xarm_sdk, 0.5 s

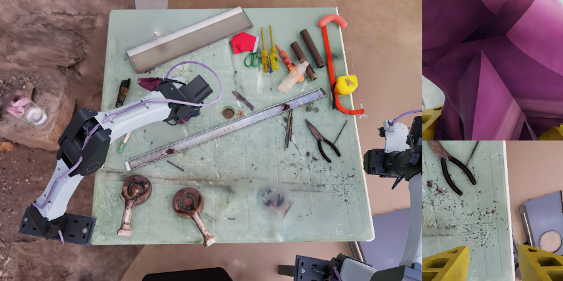R 294 -444 180, 29 1 -96, 13 -99 3, 39. L 419 120 24, 37 14 -92, 39 -92 1, 62. Camera -15 -58 1051, 32 6 -95, 17 -98 0
right.set_servo_cartesian([293.6, -443.6, 179.7, 178.5, -16.9, 7.8])
right.set_gripper_position(356)
left.set_servo_cartesian([418.9, 119.6, 24.2, 179.1, -23.6, 23.4])
left.set_gripper_position(556)

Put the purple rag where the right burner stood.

right.set_servo_cartesian([302.4, -439.6, 189.0, 179.6, -19.1, 10.4])
right.set_gripper_position(367)
left.set_servo_cartesian([389.9, 99.4, 146.3, 178.6, -23.1, 18.2])
left.set_gripper_position(210)
